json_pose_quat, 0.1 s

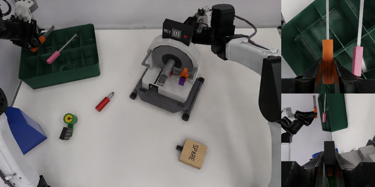R 529 -32 158, 39 89 -25, -10 -24 -97, 19. L 547 455 133, 66 -19 -72, -35 -93 -8, 16. Camera -3 6 703, 50 7 -86, 4 -100 -5
{"right": {"position": [0.529, -0.032, 0.158], "rotation": [0.597, -0.776, 0.159, -0.126], "gripper": 0.019}, "left": {"position": [0.547, 0.455, 0.133], "rotation": [0.032, 0.911, -0.180, 0.371], "gripper": 0.016}}

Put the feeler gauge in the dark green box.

{"right": {"position": [0.529, -0.031, 0.158], "rotation": [0.597, -0.776, 0.160, -0.126]}, "left": {"position": [0.554, 0.452, 0.143], "rotation": [0.055, 0.894, -0.209, 0.394], "gripper": 0.000}}
